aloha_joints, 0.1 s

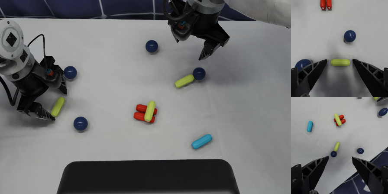R joints 5 -66 -21 -64 13 -12 71, 517 -104 144, -2 8 -100, 65 76 5, 64. L joints 7 -42 26 -74 -24 -4 -56, 423 221 25, -10 -33 -94, -95 31 -1, 71. Camera -1 4 867, 47 0 -88, 1 -100 1
[0.128, -0.736, 0.453, -1.289, -0.415, -0.071, -0.984, 0.89, 0.093, -1.154, -0.370, -1.121, 0.220, -0.215, 1.233, 0.80]

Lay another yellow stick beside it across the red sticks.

[0.140, -0.743, 0.456, -1.277, -0.412, -0.076, -0.975, 0.91, 0.093, -1.154, -0.370, -1.121, 0.220, -0.215, 1.233, 0.81]
